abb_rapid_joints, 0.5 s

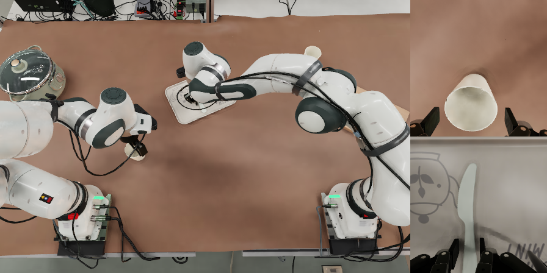R joints 42 60 15 -65 -15 122 32, 465 68 17, -2 -2 -100, 43 -90 1, 32. L joints -23 -17 -25 -169 -12 145 7, 207 331 94, -11 9 -99, -67 -74 0, 89. Camera -120 34 1040, 37 1 -93, 0 -100 -1
T_ROB_R: MoveAbsJ [42.2,60.4,14.7,-64.7,-15.1,121.7,32.5], vmax, fine, tool0;
T_ROB_R: g_MoveTo 32.2;
T_ROB_L: MoveAbsJ [-23.0,-17.3,-24.5,-169.3,-12.3,144.9,7.0], vmax, fine, tool0;
T_ROB_L: g_MoveTo 89.4;

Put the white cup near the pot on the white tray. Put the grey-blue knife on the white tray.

T_ROB_R: MoveAbsJ [33.9,41.6,15.4,-93.8,-14.7,133.3,31.6], vmax, fine, tool0;
T_ROB_R: g_MoveTo 31.8;
T_ROB_L: MoveAbsJ [-21.2,-11.6,-25.5,-169.5,-10.0,150.8,5.4], vmax, fine, tool0;
